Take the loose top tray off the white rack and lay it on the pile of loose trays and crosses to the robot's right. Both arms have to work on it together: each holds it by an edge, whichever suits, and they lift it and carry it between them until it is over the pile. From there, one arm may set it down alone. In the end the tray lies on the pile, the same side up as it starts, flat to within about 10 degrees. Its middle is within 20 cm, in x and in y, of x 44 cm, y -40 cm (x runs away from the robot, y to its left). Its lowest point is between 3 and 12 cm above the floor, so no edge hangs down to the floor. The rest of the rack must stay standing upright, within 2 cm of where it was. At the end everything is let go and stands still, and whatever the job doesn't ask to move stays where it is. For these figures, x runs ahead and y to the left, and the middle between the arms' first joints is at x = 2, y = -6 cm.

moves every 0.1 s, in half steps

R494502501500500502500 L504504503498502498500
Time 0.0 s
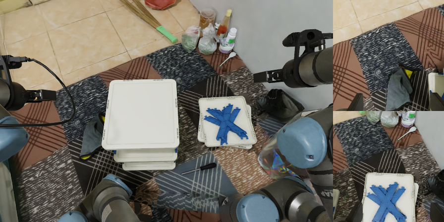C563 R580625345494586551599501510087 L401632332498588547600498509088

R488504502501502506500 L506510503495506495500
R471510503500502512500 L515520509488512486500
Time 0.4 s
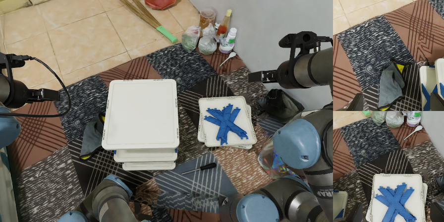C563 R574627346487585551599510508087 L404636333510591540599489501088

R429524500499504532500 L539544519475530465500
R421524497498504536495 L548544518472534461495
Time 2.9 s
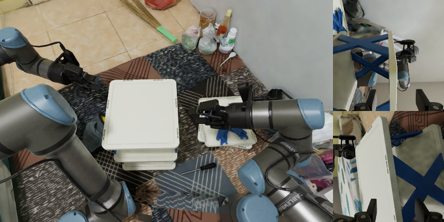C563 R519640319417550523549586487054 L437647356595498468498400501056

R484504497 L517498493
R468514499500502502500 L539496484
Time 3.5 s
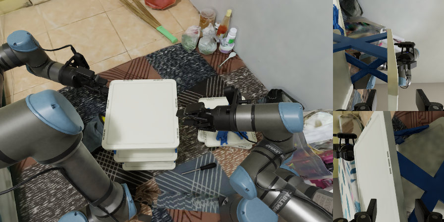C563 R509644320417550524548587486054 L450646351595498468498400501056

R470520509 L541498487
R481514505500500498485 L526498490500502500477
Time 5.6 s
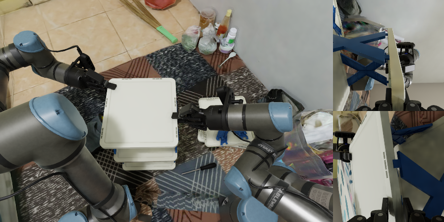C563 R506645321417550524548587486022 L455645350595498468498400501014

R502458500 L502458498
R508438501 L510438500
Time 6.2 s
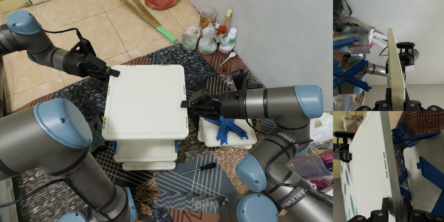C563 R514627322417550524548587486022 L463626351595498468498400501014

R603460515 L603460515
R613480517 L613480517
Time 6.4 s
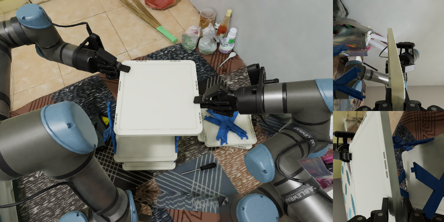C563 R524624323417550524548587486022 L473623352595498468498400501014

R615486517 L615488517
R614494519 L615496517
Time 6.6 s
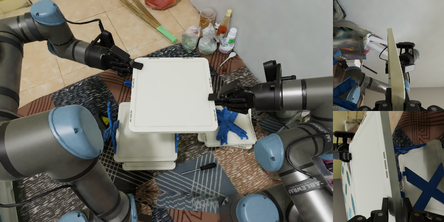C563 R534623325417550524548587486022 L483622354595498468498400501014

R614498519 L615500517
R614500519 L615502517
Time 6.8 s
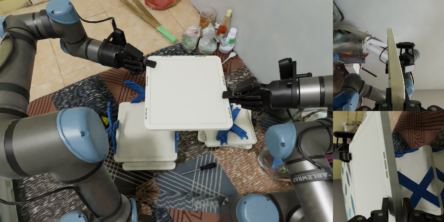C563 R545623327417550524548587486022 L494622355595498468498400501014

R617500518 L617502518
R617502518 L617502518
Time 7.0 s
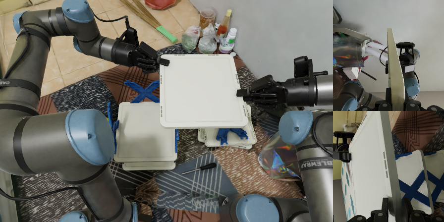C563 R556623328417550524548587486022 L505622357595498468498400501014

R615502517 L615504517
R612502519 L613504517
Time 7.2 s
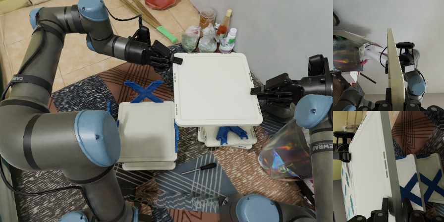C563 R566623330417550524548587486022 L515622359595498468498400501014

R612502519 L613504517
R601502515 L601504515
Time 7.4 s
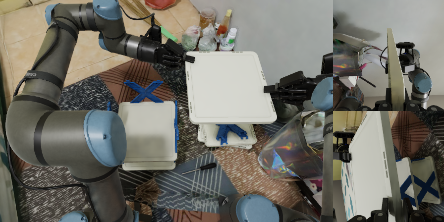C563 R576623332417550524548587486022 L525622360595498468498400501014

R591502513 L591504513
R569502510 L571504512
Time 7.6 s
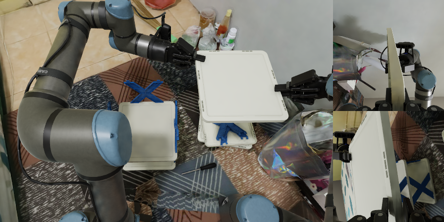C563 R584623333417550524548587486022 L533622361595498468498400501014

R559500510 L559504510
R538500504 L537504506
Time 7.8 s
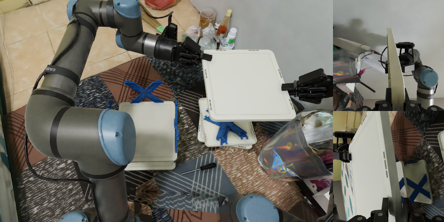C563 R589623333417550524548587486022 L538622362595498468498400501014

R526500504 L526502504
R510502502 L510502502
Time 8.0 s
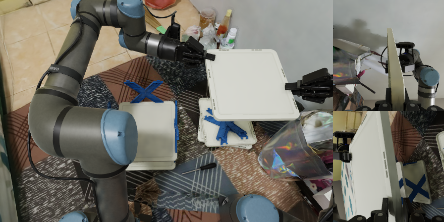C563 R591623334417550525548587486022 L540622362595498468498400501014

R504502501 L504504501
L502504500
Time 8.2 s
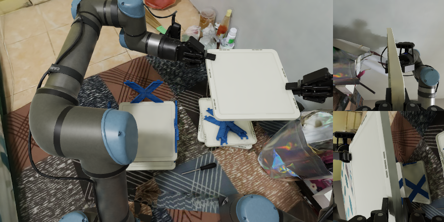C563 R591623334417550524548587486022 L540622362595498468498400501014

hold
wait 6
R500498500500500500535
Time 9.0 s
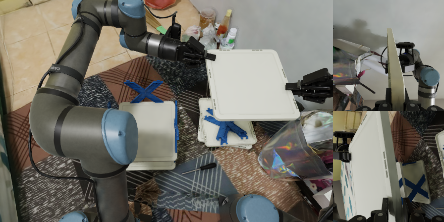C563 R591623334417550524548587486022 L540622362595498468498400501014

R500498500500500500535
R506496499500500500535
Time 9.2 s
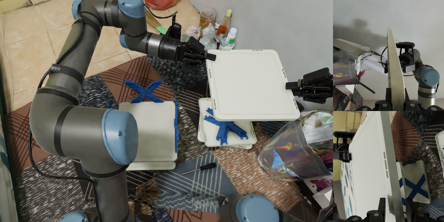C563 R591623334417550524548587486036 L540622362595498468498400501014

R511492498500500500527
R517484497500500500514
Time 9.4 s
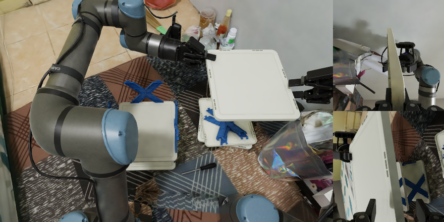C563 R592622333417550524548587486056 L540623362595498468498400501014

R517478495
R517468495 L496500497500496500490
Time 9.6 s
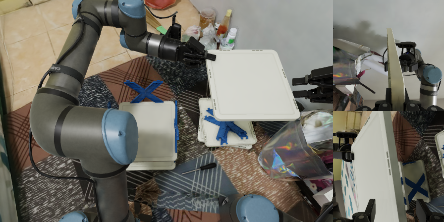C563 R594620333417550524548587486057 L540623362595498468498400501014

R515460496 L495500495500494500490
R511452498 L488498488500486500490
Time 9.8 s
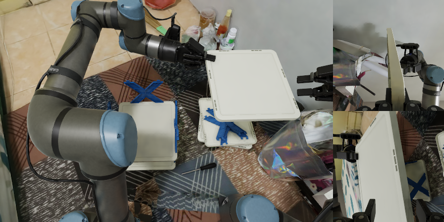C563 R595616332417550524548587486057 L540623362595498470498400501014

R508448499 L485496481502480500490
R504444501 L479496470502468500490
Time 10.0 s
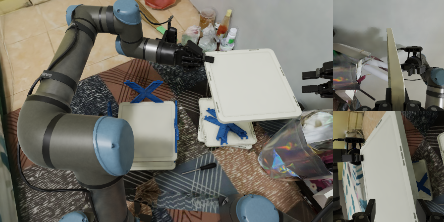C563 R596612332417550524548587486057 L539623360597498477498400501014

R502442500 L476496463500462500490
R500450500 L475496455500456500490
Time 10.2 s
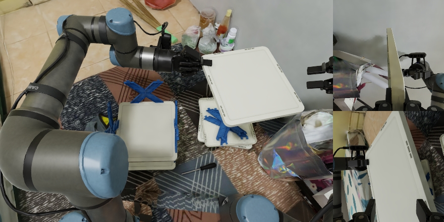C563 R596606332417550524548587486057 L536623357599498490498400501014

R500458500 L476496451500454500490
R500474502 L483496446502450500490
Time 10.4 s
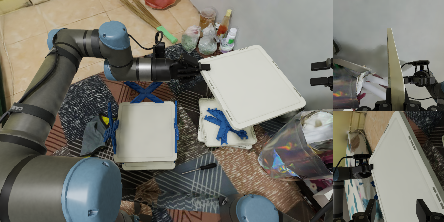C563 R596603332417550524548587486057 L534623352600499505498400500014

R500486502 L489494447500450500490
R500496502 L499498447500450502490
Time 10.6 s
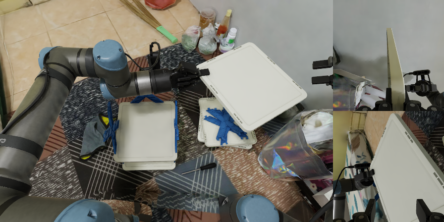C563 R596602332417550524548587486057 L534623348598499522499400500014

L505498444498452502490
L514498443497452504490
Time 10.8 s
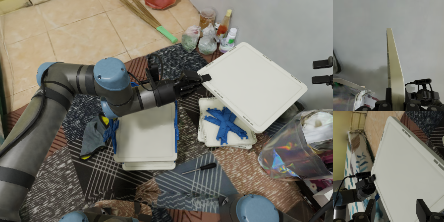C563 R596602332417550524548587486057 L534623343593500537499400501014

L519498446495454507490
L525500447490454511490
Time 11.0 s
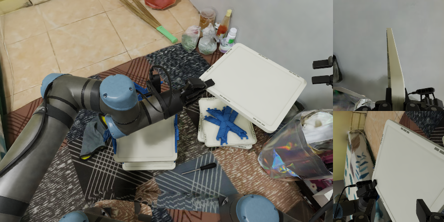C563 R596602332417550524548587486057 L536623338587503550502400503014

L527500448486454510490
L531500448484454510490
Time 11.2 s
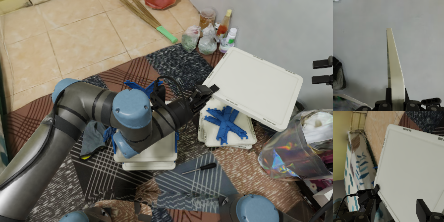C563 R596602332417550524548587486057 L539623334578509562504400508014

L533498451485454508490
L535500451485454508490
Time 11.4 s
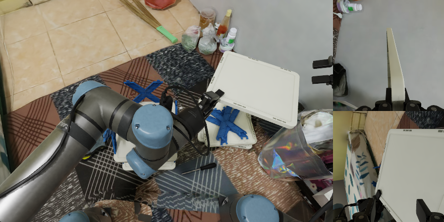C563 R596602332417550524548587486057 L542623329567514573505401514014

L536506453485454506490
L540512454488454502490
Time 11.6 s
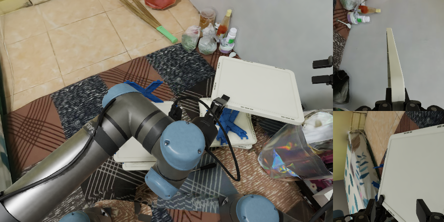C563 R596602333417550524548587486057 L545624325556519581505402519014

L542520456490454500490
L537548462496456501490
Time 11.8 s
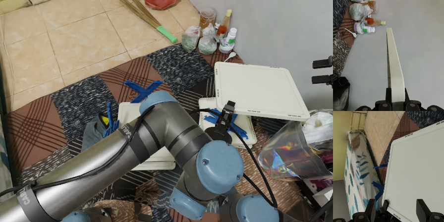C563 R596602333417550524548587486057 L549626321543521588502403522014

L532572467498460502490
L520608479500474500490
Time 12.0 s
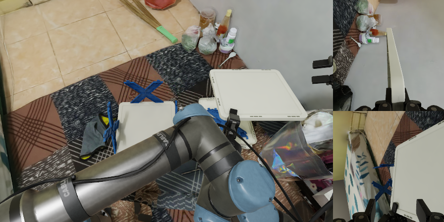C563 R596602333417550524548587486057 L552634318532522592500403523014

L514624488500486498490
L503642496
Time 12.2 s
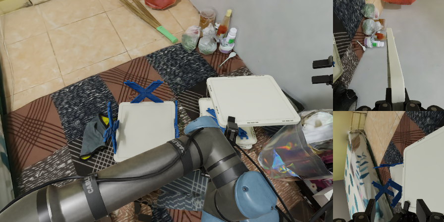C563 R596602333417550524548587486057 L553646318529521593498403523014

L503642496
L498644500
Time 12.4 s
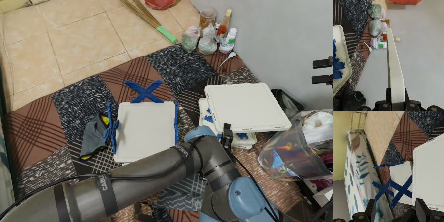C563 R596602333417550524548587486057 L553659317528521594498403523014

L498642500
L498642500
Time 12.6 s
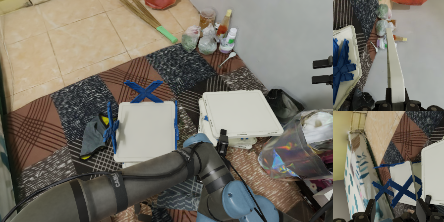C563 R596602333417550524548587486057 L553672317528521594498403523014

L498642500
L498628502
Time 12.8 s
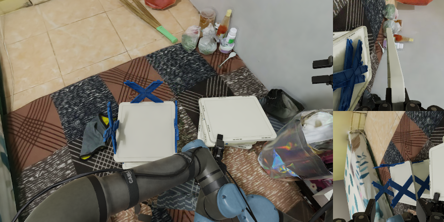C563 R596602333417550524548587486057 L553685317528521594498403523014

L498614500
L500584502
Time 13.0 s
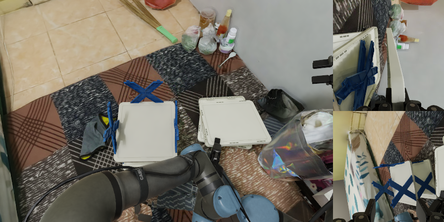C563 R596602333417550524548587486057 L553695317529521593498403523014

L500568500
L498550500
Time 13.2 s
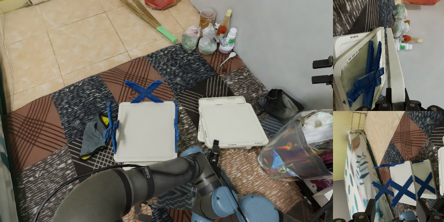C563 R596602333417550524548587486057 L553700317528521593498403523014

L498546500
L498538500
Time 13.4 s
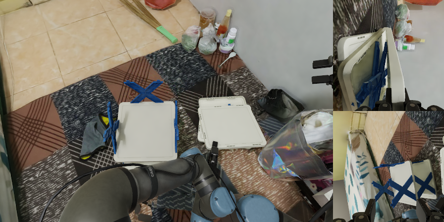C563 R596602333417550524548587486057 L553704317529521594498403523014

L500536500
L498534500
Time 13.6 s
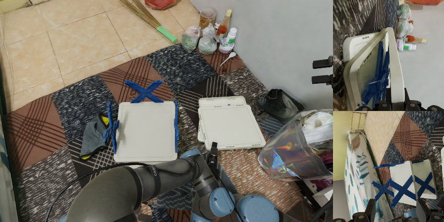C563 R596602333417550524548587486057 L553707318528521594498403522015

L498534500
L498526500
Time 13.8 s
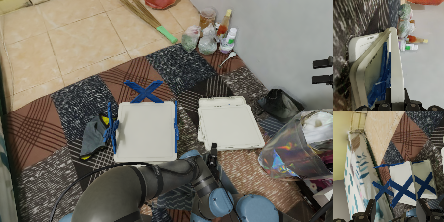C563 R596602333417550524548587486057 L553710318529521594498403522015

L498520500
L498510500
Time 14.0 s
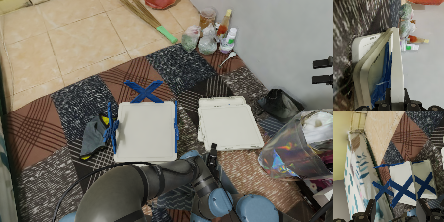C563 R596602333417550524548587486057 L553711318529521594498403522016

L496508499
L496504499
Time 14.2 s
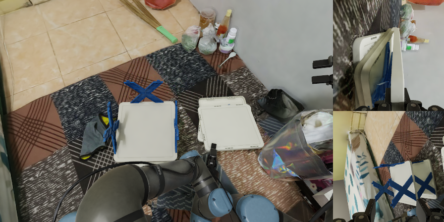C563 R596602333417550524548587486057 L553711318529521594498403522016

L498504500
L498504500
L498504500
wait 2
L498504500496502501515
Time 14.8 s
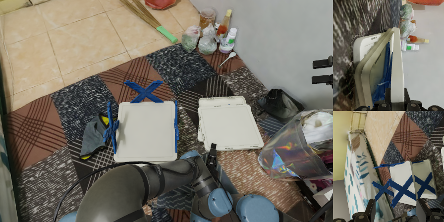C563 R596602333417550524548587486057 L553712317529521593498403523016

L498504498493502503515
L498506498489502502530
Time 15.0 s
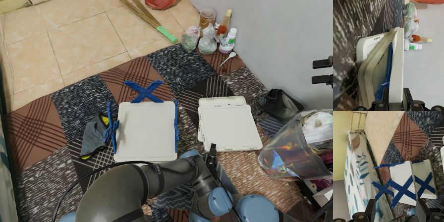C563 R596602333417550524548587486057 L553713317529524593499403525026

L498502498489500502524
L498504498489500502531
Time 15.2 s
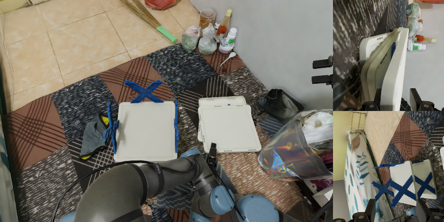C563 R596602333417550524548587486057 L552713317529527592500404529043

L498504498489500502522
L498504498491502503530
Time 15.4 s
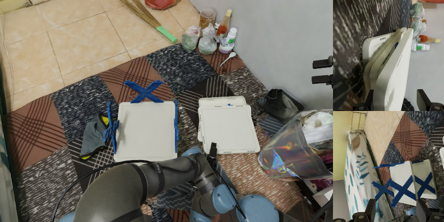C563 R596602333417550524548587486057 L552714316529531591501405532060

L498502498494502501518
L499498496498500502514
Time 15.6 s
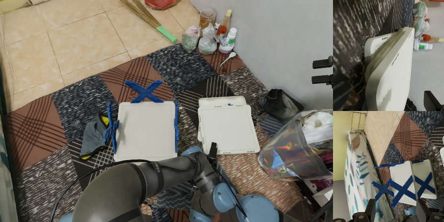C563 R596602333417550524548587486057 L552714316529532590502406533075

L495496491
L493488479
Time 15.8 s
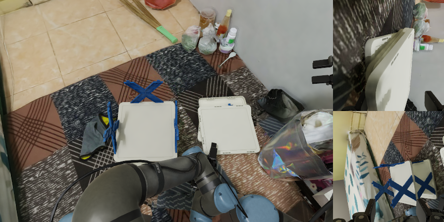C563 R596602333417550524548587486057 L552714315529533590502406533076

L489484468
L488464462
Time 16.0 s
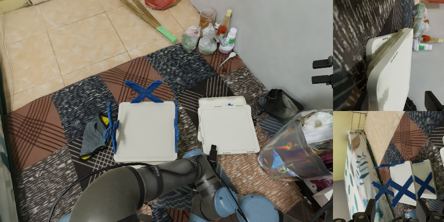C563 R596602333417550524548587486057 L551712312529533590502406533076

L486450461
L491436468
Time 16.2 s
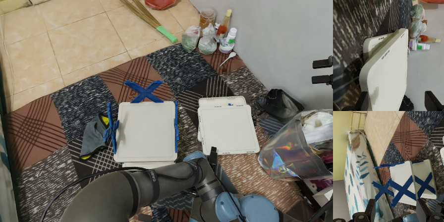C563 R596602333417550524548587486057 L550707309529533590502406533076

L492436476
L496450487
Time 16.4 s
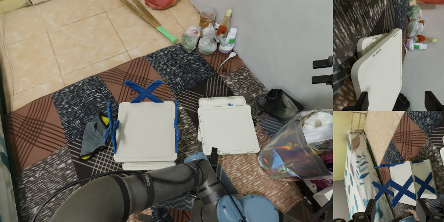C563 R596602333417550524548587486057 L549702307529533590503406534076

L497466493
L500484498
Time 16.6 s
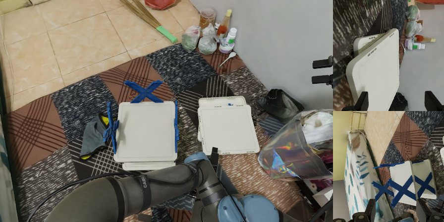C563 R596602333417550524548587486057 L549700307529533590502406533076

L500490498
L500496498
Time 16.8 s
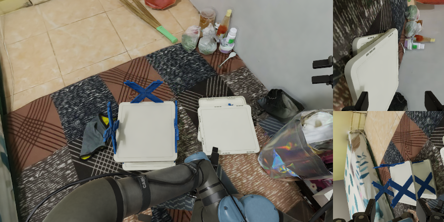C563 R596602333417550524548587486057 L549699306529533590502406533076

hold
hold
